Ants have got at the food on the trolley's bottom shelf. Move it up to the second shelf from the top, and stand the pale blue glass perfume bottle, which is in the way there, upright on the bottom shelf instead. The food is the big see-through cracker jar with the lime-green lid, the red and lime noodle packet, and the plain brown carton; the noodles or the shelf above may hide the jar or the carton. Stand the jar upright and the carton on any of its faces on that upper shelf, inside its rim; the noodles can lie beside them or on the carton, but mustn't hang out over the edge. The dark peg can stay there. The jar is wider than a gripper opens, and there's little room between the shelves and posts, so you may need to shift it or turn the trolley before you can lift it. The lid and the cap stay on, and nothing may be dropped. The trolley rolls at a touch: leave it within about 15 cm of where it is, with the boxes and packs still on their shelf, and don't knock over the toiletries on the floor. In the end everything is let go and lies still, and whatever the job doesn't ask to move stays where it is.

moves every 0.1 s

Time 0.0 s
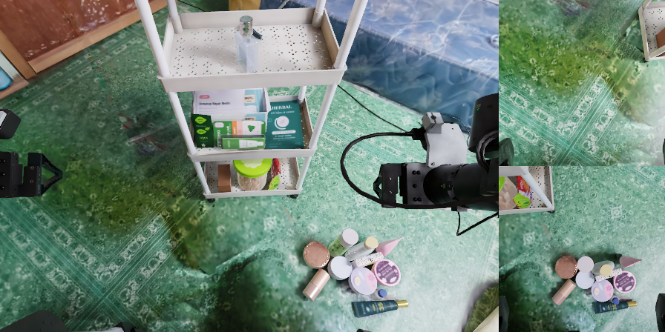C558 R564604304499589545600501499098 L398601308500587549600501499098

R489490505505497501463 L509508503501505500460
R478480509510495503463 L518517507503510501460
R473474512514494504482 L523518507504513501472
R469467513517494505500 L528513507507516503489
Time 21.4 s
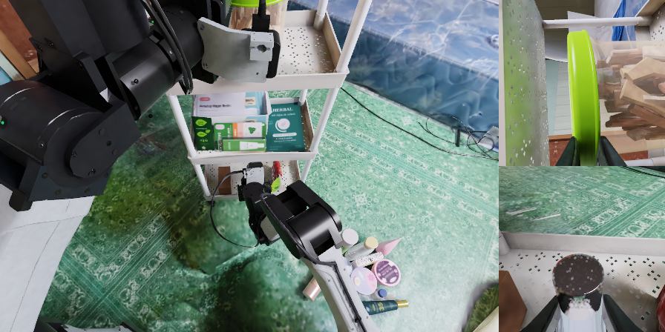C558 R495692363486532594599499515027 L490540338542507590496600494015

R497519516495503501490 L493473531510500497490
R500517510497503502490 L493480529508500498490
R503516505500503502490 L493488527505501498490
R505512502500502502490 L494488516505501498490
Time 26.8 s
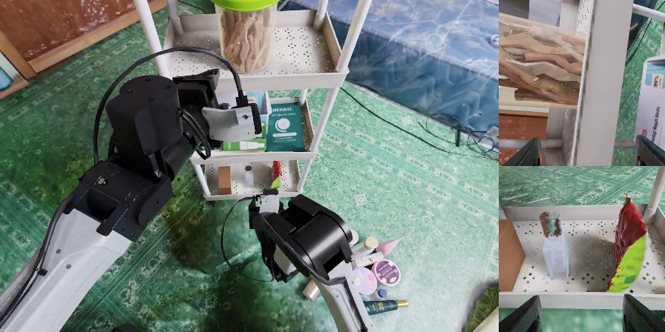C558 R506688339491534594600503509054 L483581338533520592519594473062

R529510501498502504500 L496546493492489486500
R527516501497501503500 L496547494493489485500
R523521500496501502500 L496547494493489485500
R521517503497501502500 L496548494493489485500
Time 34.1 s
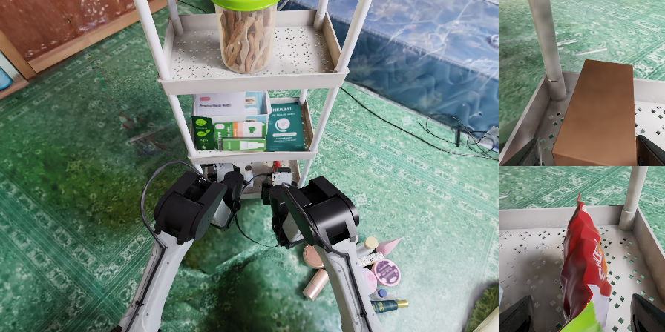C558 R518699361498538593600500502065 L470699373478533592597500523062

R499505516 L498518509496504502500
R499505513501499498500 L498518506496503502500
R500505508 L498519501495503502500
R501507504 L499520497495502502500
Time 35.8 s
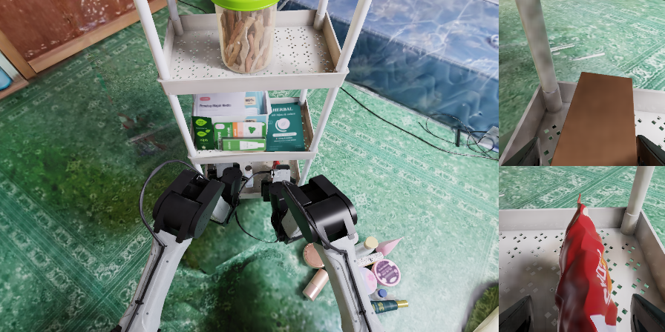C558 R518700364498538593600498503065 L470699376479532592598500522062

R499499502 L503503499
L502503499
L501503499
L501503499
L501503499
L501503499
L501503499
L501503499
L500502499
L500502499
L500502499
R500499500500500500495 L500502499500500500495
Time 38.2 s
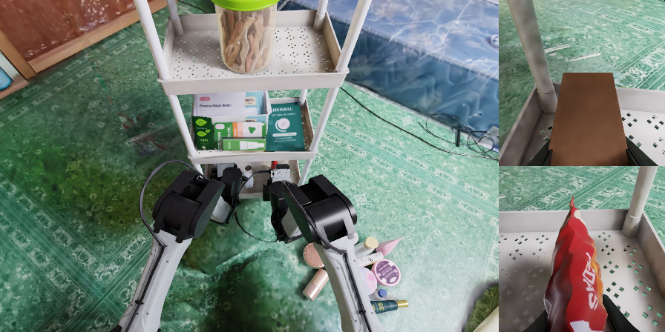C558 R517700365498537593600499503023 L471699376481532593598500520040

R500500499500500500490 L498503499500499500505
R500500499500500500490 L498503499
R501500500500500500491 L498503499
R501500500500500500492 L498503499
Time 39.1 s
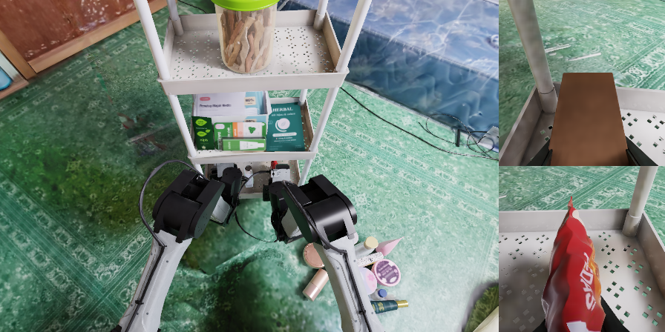C558 R517700365498537593600499503017 L471699376481532593598500520040

R502464499503501501500 L501471483503497499500
R501458501505501501500 L505470476505497499500
R500455502507501502500 L507469475507497498500
R500461501506501501500 L505470481507497498500
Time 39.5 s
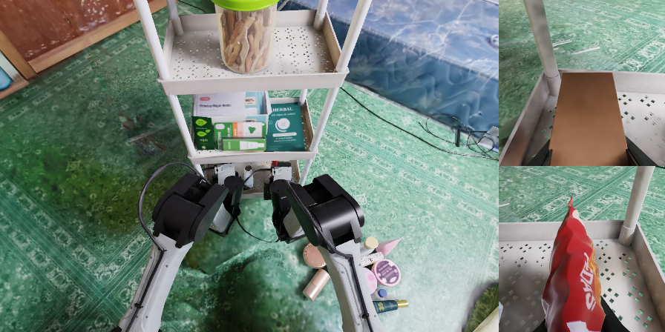C558 R518694364497536593600499503017 L472697367481533593598503519040

R500468500505502501500 L503473485506497498500
R500471499505502501500 L501474488506497497500
R500473499505502501500 L501475488506497497500
R499473499505502501500 L502476490506497497500
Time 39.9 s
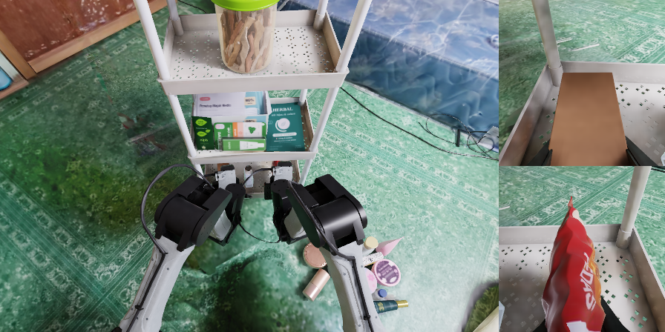C558 R518693363498536593600499503017 L473697361481532593598503519040

R499473501505501501500 L502476495506497497500
R499472502505501501500 L501475499506497497500
R498473502505501501500 L500475502506497497500
R497477502504501501500 L499478502505497497500
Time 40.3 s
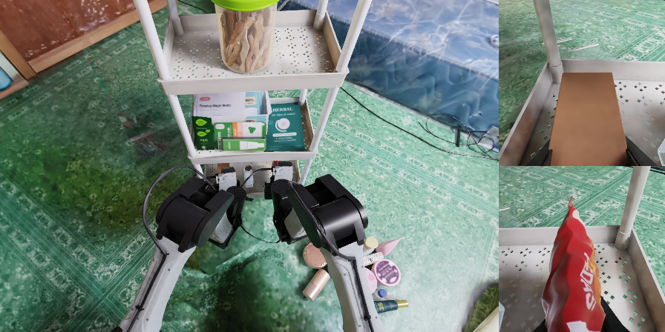C558 R518692363498536593600498503017 L473697360481531593598503519040

R498481502504501501500 L500480502504497497500
R498484502503500501500 L500482502503498497500
R498487502 L499484502503498498500
R497488502 L499485503503498498500
R497488502 L500484503503498497500
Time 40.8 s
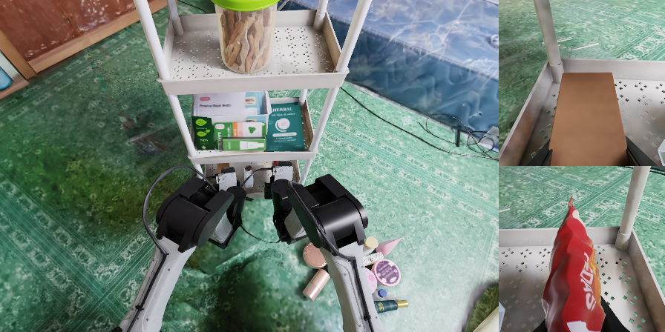C558 R518692363498535594600498503017 L473697360481531593598503519040

R497489502 L500484503503498497500
R497489502 L500484503503498497500
R497489502 L500484503503498497500
R497489502 L500483503504498497500
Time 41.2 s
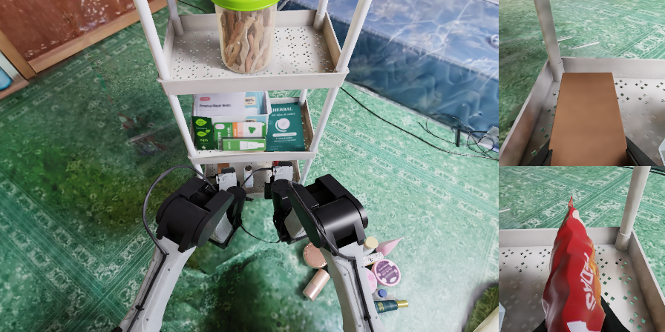C558 R518692363498535594600498503017 L473697360481532593598504519040

R497489502 L500483503504498497500
R497489502 L500483503504498497500
R498490502 L500483503504498497500
R499490502 L500483503504498497500
R499491502 L500483503504498497500
R499491502 L500483503504498497500
R499491502 L500485502503498498500
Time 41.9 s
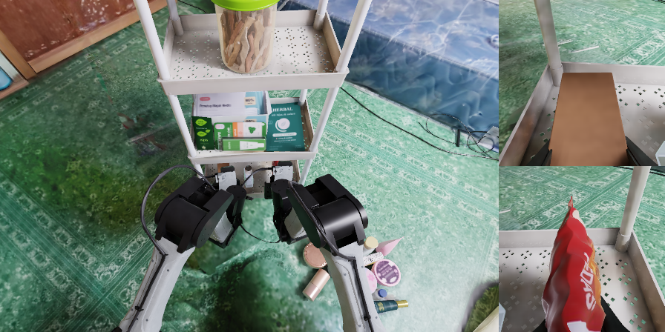C558 R518692363498535594600499503017 L473695361481530593598502519041

R499491502 L499490501
R499491502 L499495500
R500491502 L499497499
R500491502 L499497499
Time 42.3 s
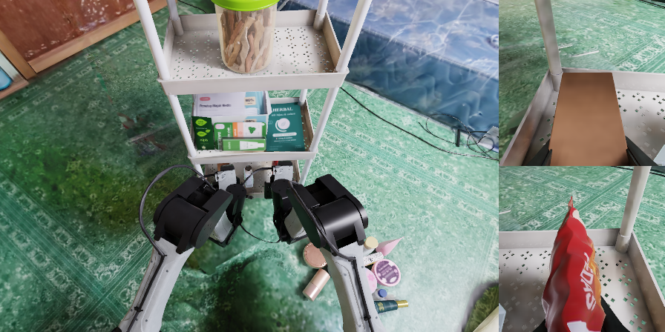C558 R518691363498535594600499503017 L473694361481530594598501520041

R500492501 L499497499
R500494501 L499497499
R500495501 L499497499
R500495501 L500497500
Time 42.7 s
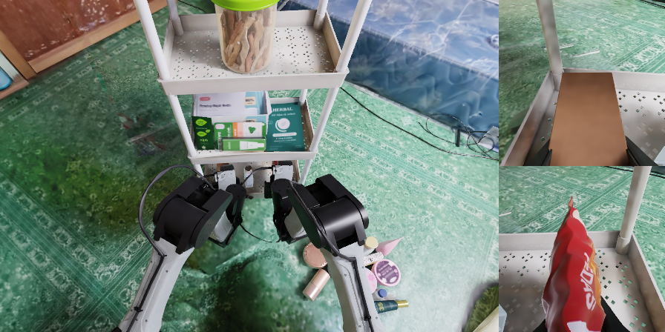C558 R518691363498534594600499503017 L473693361480530593598501520041

R500495501
R500495501
R500495501
R501495501
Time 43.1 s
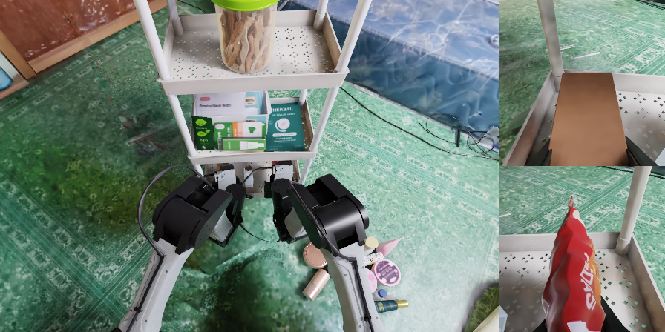C558 R518690364498534594600499503017 L473693361480529593598501521041

R501496500
hold
hold
R501501499
R501501499
hold
R501501499
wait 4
R502495486 L502488494503503500500
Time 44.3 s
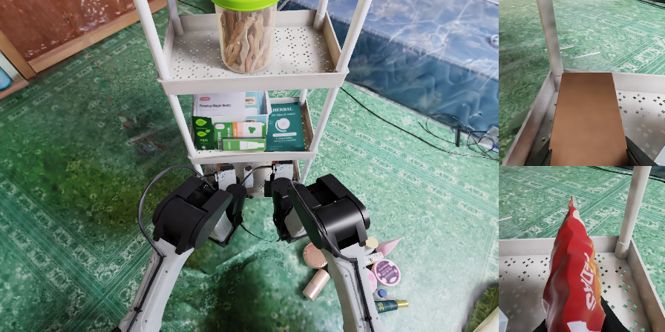C558 R518689363498533594600499502017 L473693361480529594598501521041

R503488472 L504476489505505500500
R501487472 L505475488505506500500
R499488469 L506477483503506502500
R500491464499500500500 L505483476501507503500
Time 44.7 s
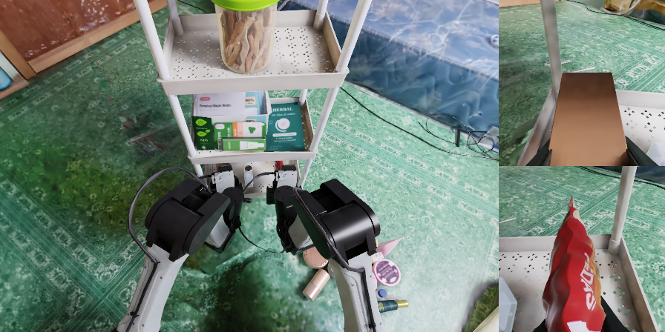C558 R520683354498532595600498503017 L474684356483524596598497518041

R502494459497500500500 L504485470500507504500
R503490459 L503483467500506503500
R503486461 L502481466500505503500
R504485461498501502500 L501479464500504503500
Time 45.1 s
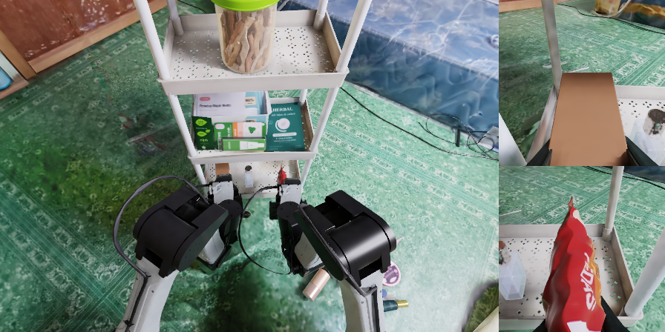C558 R521679342498534594600497503017 L475678346488523597599498513041

R502491473498501502500 L500486475500502503500
R504484470497501502500 L499483469498502504500
R506479462495501501500 L499479458495503504500
R506466462497501501500 L500468453495503503500
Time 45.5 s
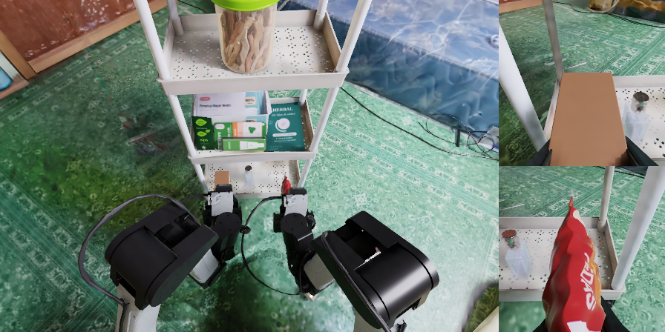C558 R523671329498537593600497504017 L476669332492527596600503508041

R504457472501502503500 L501458459498502499500
R501450486503502503500 L502449476502500497500
R498445494504502504500 L504444489503499495500
R497443498503503504500 L503442499503498496500
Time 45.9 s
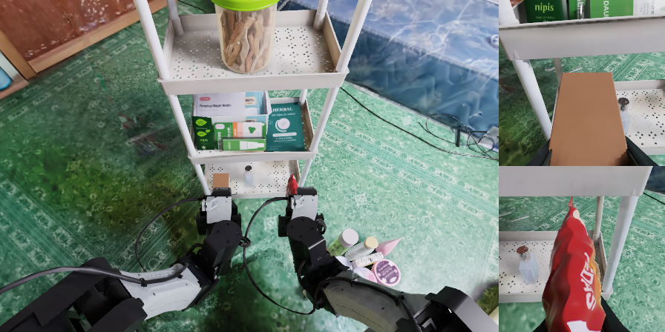C558 R524654322498536593600497503017 L476653323494529596600503505041

R495439501504503504500 L504439505503498496500
R496434501504503504500 L506429510504498495500
R497432499503503504500 L506425510504498496500
R498428498503503504500 L504422509505497496500
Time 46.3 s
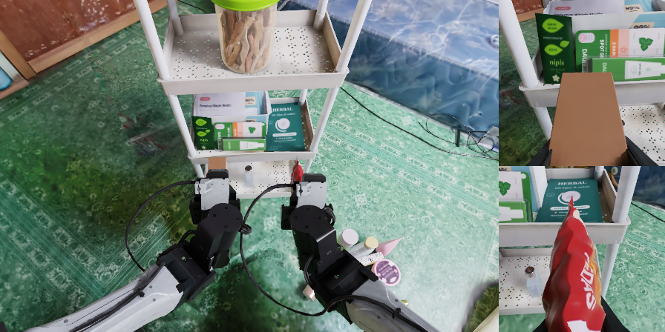C558 R524634320500536593600497501017 L477632323493529596600502507041

R498425498503503504500 L503422507505497496500
R499425497503503504500 L502424504504496497500
R499426496503503503500 L502424501504496497500
R498429496503504503500 L501424497505496497500
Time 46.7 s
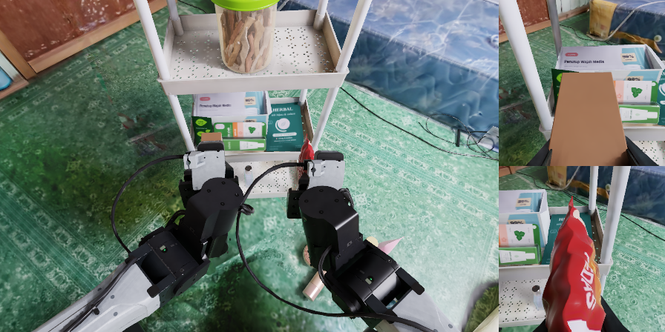C558 R525611317502535594600498499017 L476608322491527596600502509041

R497432498502504502500 L500424494505496498500
R498433499503505502500 L500427493505496499500
R497434502503505502500 L502431493505495500500
R496436507504505502500 L502433497506494501500
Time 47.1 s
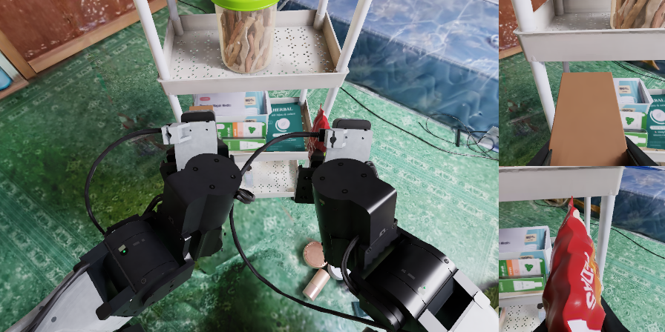C558 R526587315505531595600499495017 L476584318489523597599501511041

R495436511506505503500 L502435501507493502500
R494438524508506506500 L499440515508491503500
R494442534509507508500 L497443526508490503500
R491460543507505507500 L499459536506493505500
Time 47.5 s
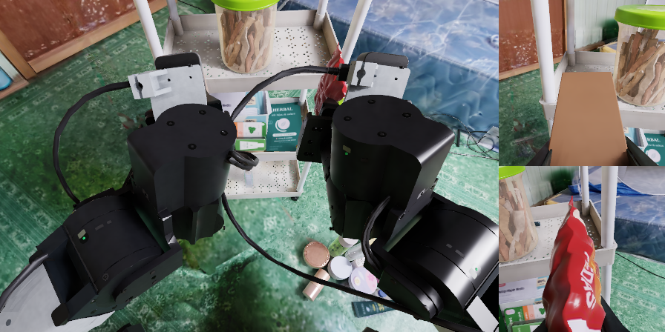C558 R525565319507521597599507492017 L475565319483514598598496517041

R490475547505504506500 L501472542504495505500
R487485547504501505500 L504483543502498507500
R485491549503499505500 L508489548501500506500
R485496551502498505500 L508493551501501506500
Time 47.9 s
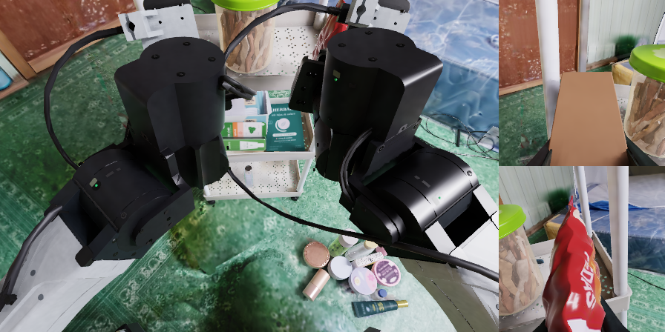C558 R524556333511513599598515487017 L472554331474507596596495526041

R485498553502498505500 L507495553501502505500
R486502541501498504500 L508500542499503505500
R486509541499497503500 L508504542498504505500
R487511545499496502500 L507506545498505504500
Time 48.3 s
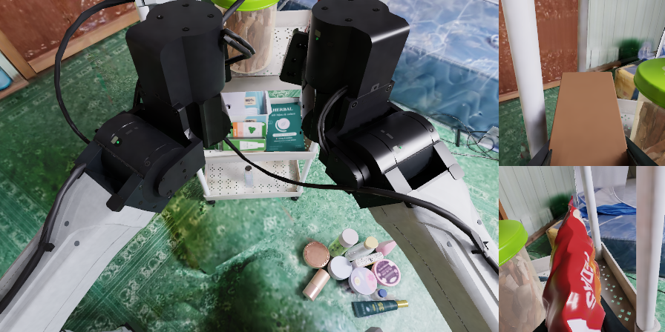C558 R522555345511511599597518487017 L470553342472505596596496528041

R487512551499496502500 L505508550498504504500
R485525551494495498500 L507519549494506504500
R484533550490493494500 L509528547491508504500
R487527536492494495500 L509523535492508503500
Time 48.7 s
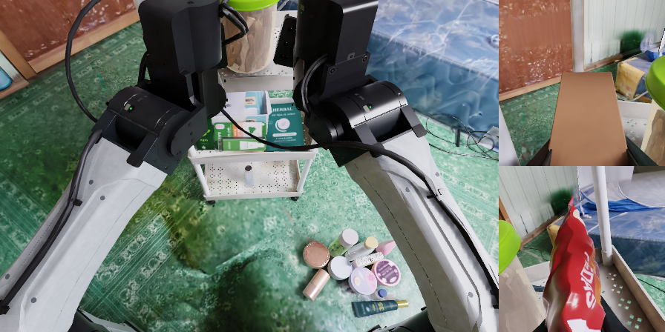C558 R520559357509515598598516488017 L469557353473510596596501527041

R488524530491492493500 L511521528491510500500
R488522526489491492500 L512520524490511498500
R489521525487488490500 L512520520489512496500
R489525523486487490500 L512523517487513495500
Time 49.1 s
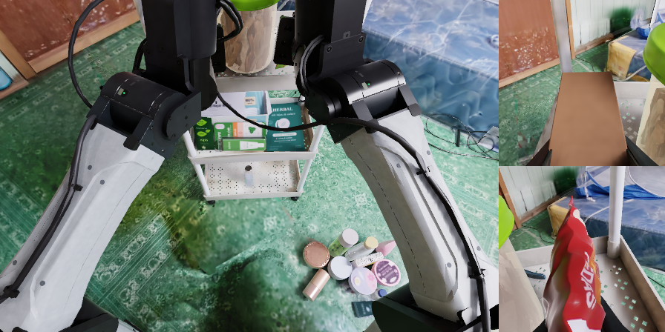C558 R519564361504526597600507494017 L470563355481523596598505518041

R488526518487486491500 L512523509489512494500
R487525514489487494500 L510519504492510494500
R488520512492490496500 L509515503495508495500
R491516508495493498500 L506514506497505497500
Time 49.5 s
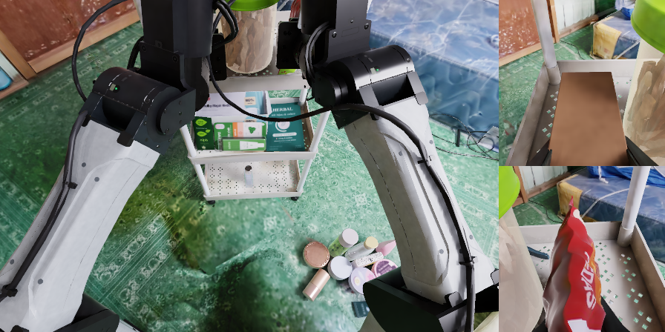C558 R517567362496534594600501504017 L472567355490531595599502510041

R494514506497495499500 L503512508499503498500
R497514505497496499500 L501510509
R498516506497498499500 L500509508
R499512505 L499506507
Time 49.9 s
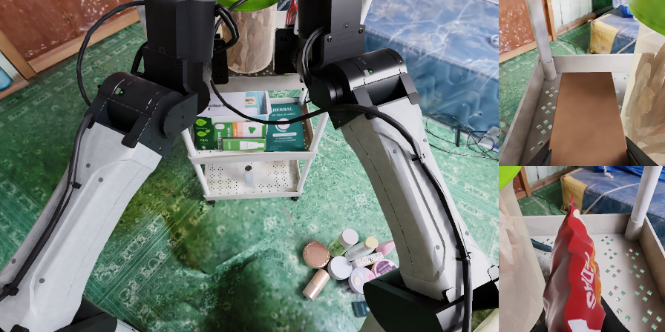C558 R516570363495537593600500506017 L473569355491531594600501509041

R499509504 L500504506
R498508505 L501504506
R497508507 L502506507
R496508507 L502507507
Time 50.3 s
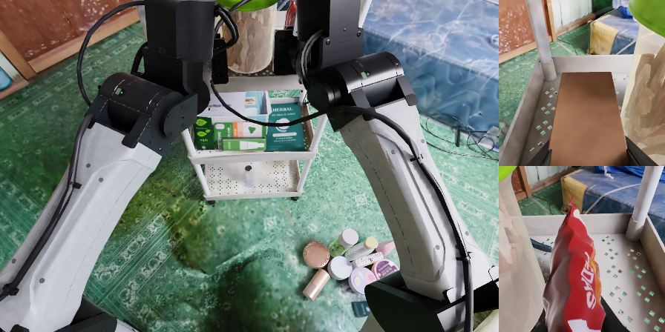C558 R516571363494536593600500506017 L473570355491531595600501509041

R496510507 L502507507
R496511506 L502505506
R496511506497499499500 L502504506
R497511506497499499500 L501504506
R497510506 L502504506
R496510506 L502504506
R497510506 L502504506
R497510506 L502504506
R496510506 L502504506
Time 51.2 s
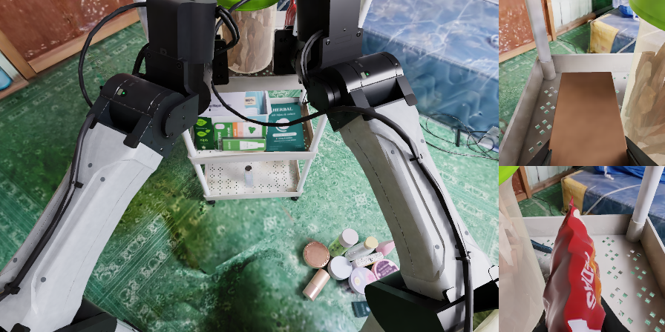C558 R516571363494536593600500506017 L473570356491531595600501509041

R497510506 L502504506
R497510506 L501504505
R496510506 L501505505
R497509506 L500505505
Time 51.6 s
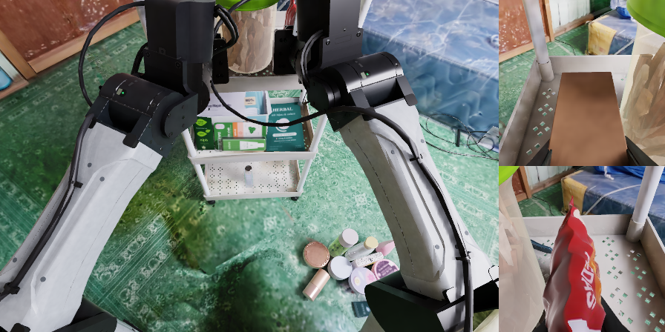C558 R516571363494536593600500506017 L473570356492531595600500508041

R497510506 L501505504
R496509506 L500505504
R496510506 L500505504
R495517508496498499500 L501509506498500501500
R494523510495498498500 L501513508
R493528511494498498500 L501515509497500501500
R493528511494498498500 L501516509497500501500
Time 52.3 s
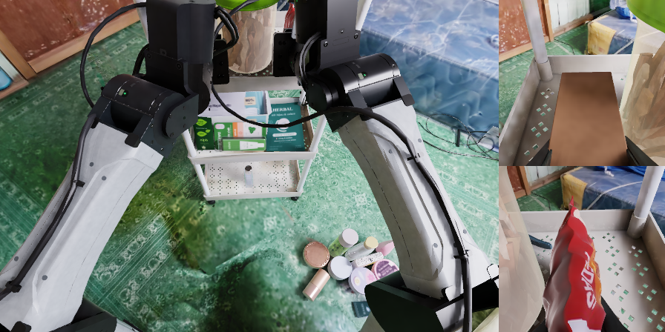C558 R516573364495537593600500506017 L473570356492531595600500508041

R494522510495498499500 L501513508497500501500
R494520509496498499500 L501513507497500501500
R494517508496498499500 L501510506
R495514506497498499500 L501509505
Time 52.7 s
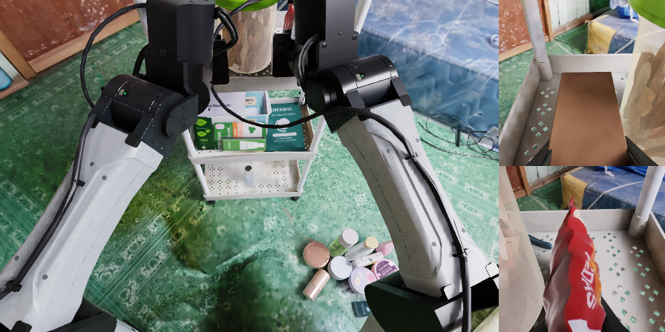C558 R516573364495537593600500506017 L473571356493531595600500508041

R496511505497498499500 L501507504
R497508504498499500500 L501505504499500501500
R497505503 L501502503
R498503502499499500500 L501501503
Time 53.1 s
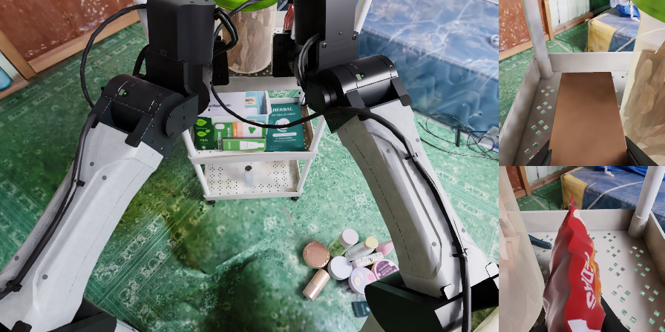C558 R516573364495537593600500506017 L473571356492532595600500508041

R498503502 L501502502
R498503502 L500501502
R498503502 L501502502
R498503502 L501501502
R498503502 L501502503
R498503502 L501501502
R498503502 L501501502
R498503502 L501501502
R498503502 L501501502
R498502502 L500502503
R498502502 L500501502
R498502502 L501501502
R498503503 L501501502
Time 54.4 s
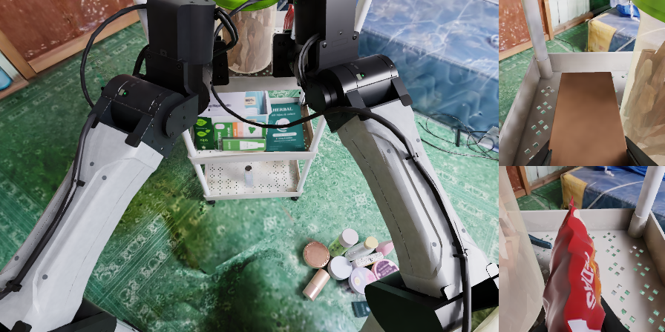C558 R516573364495537593600500506017 L473571356492532595600500508041

R498502503 L500501502
R498503503500499500533 L500501502500500500517
R498502503500500500533 L500501502500500500517
R498503503499500500518 L501502502500500500510
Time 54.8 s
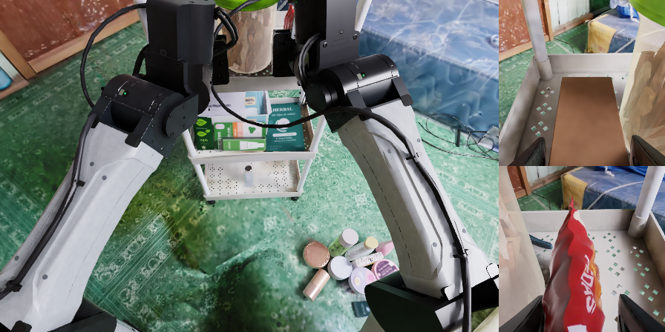C558 R516573364494537593600500506048 L473571356493531595600500508056

R499504503 L500502502
R498504503 L500503502
R498507504 L500504502
R498507504 L501504496499500501500
R497507504 L503504490498499502500
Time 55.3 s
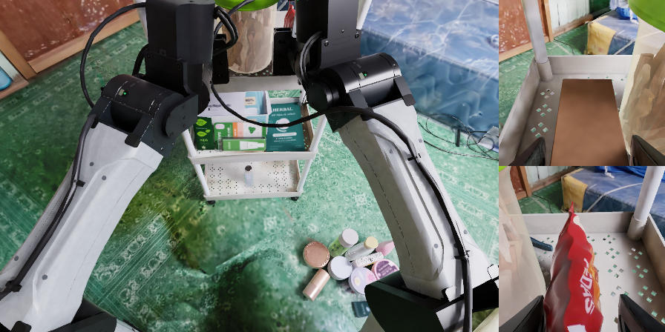C558 R516572364494536593600500506049 L473570357493531595600499508056

R498507504 L503504481497499503500
R498507504 L502506474496499504500
R498507504 L503506467496500503500
R498507504 L503506463497501503500
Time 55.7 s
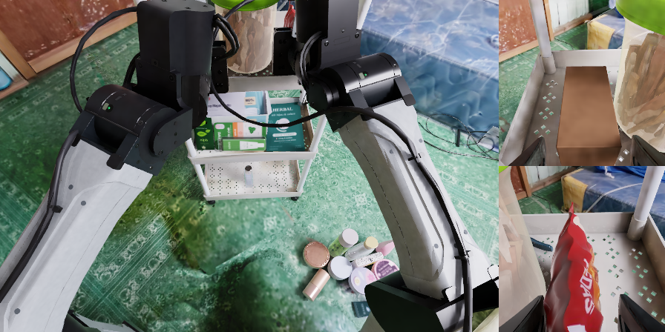C558 R516572363494536593600500506049 L474568347493531595600501507056

R498507504 L502506460497502502500
R498507504 L501508459497502503500
R498508504 L501510468497502503500
R498507504 L501512473497502503500
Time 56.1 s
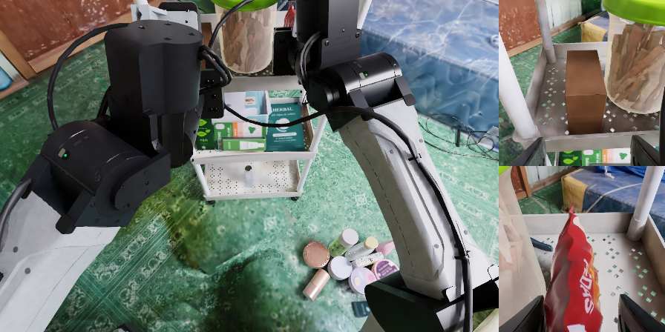C558 R516572363494536593600500506049 L474565334497530596600500503056

R498508504 L501515479496502503500
R498508504 L502517481495502504500
R498508504 L502516484496502503500
R498508504 L502515490496501503500
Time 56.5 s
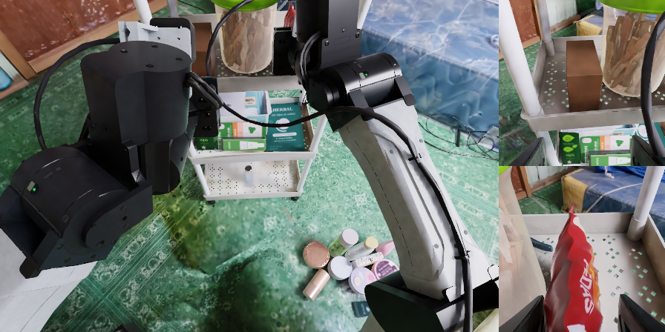C558 R516572363494536593600500506049 L474565327500530595600500500056

R498508504 L502514493497501503500
R498508504 L502513495497501503500
R498507504 L502513494497501503500
R498507504 L502511494497501502500
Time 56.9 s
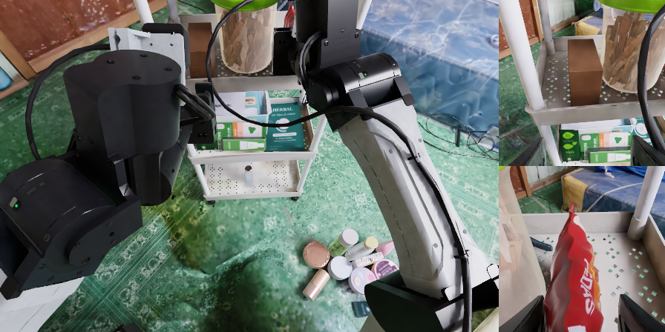C558 R516572364494536593600500506049 L473565324501529596600499499056

R498506503 L503512496497501503500
R499503502 L504514499496500503500
R499502501 L505516501496500504500
R499502501 L505514502496500503500
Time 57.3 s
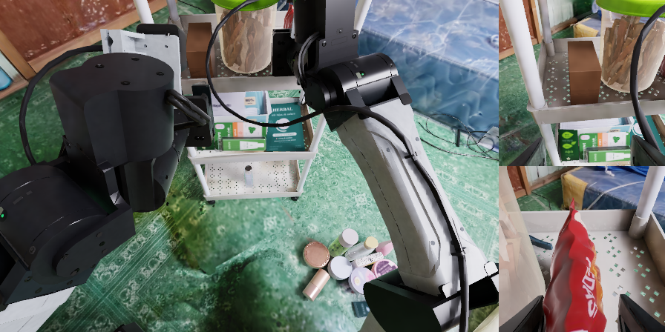C558 R516573364494537593600500506049 L473563322503528596600499498056

R499502501 L504511503497500502500
R499502501 L504512503497500502500
R499502501 L504512503497500502500
R499502501 L504512503497500502500
R499502501 L504512503497500503500
R500502501 L504512503497500503500
L504512503497500503500
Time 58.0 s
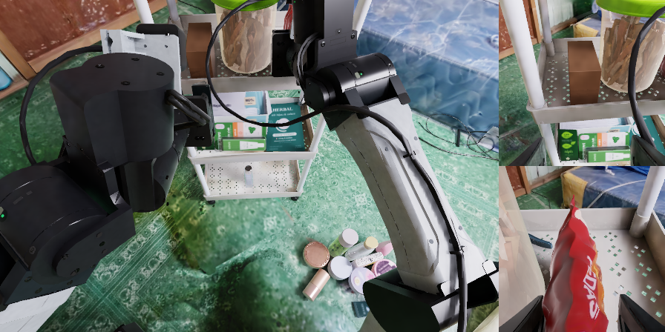C558 R516573364495537593600499506049 L473563322503528596600498498056

L504512503497500502500
L504512503497500502500
L504511503497500502500
L504511503497500503500
L504511503497500503500
L504511503497500503500
L504511503497500502500
R501492491502500500508 L504511503497500502500
R503485482504501500508 L503511503497500502500
R504484475504501500500 L503511503497500503500
R504479468505501500500 L503511503497500503500
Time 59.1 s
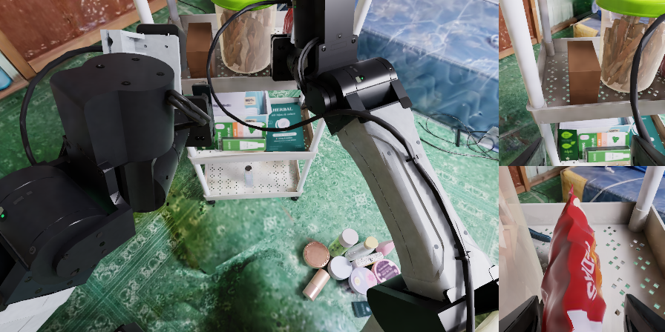C558 R516574362495538592600499506056 L473563322503528596600498498056

R503476461506501500500 L503511503497500503500
R503478458506502501500 L503511503498500502500
R505482454505501500500 L504511503498500502500
R506485452505501501500 L503509503
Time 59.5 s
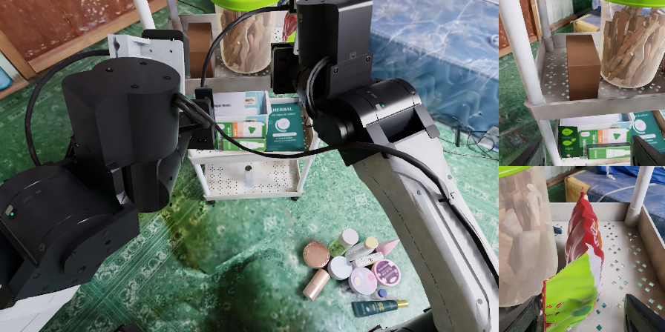C558 R515569350493535594600499508056 L473565323502530595600499498056

R507488461504501501500 L502504502
R509490462503500501500 L502504502
R510495464501499500500 L502503502
R509499465500498500500 L502503502
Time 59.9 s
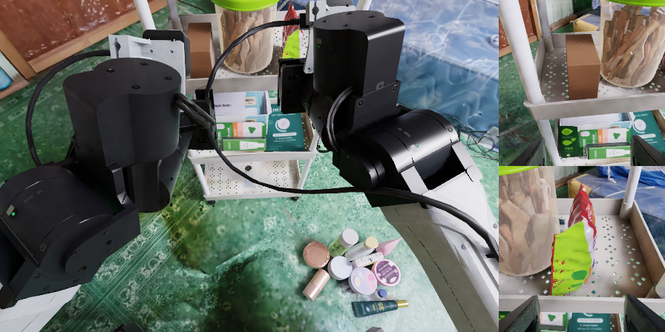C558 R517567339491533594600499510056 L473566323502530595600499498056

R508498469 L502503502
R506498473 L502503502
R505500477500498500500 L502503502
R505501480 L502503502
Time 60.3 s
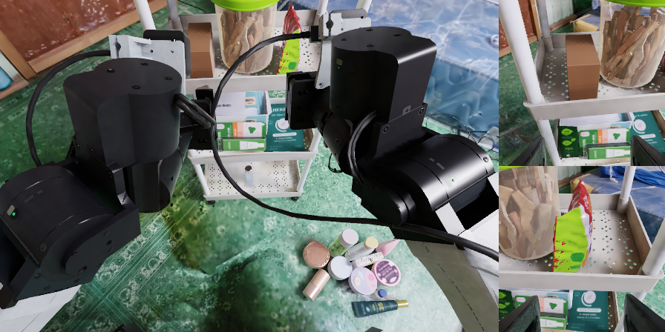C558 R518566332490532594599499511056 L473565323502530595600499498056

R505501483 L501503502
R504500484 L501503502
R503501484 L501503502
R503501486 L501503502
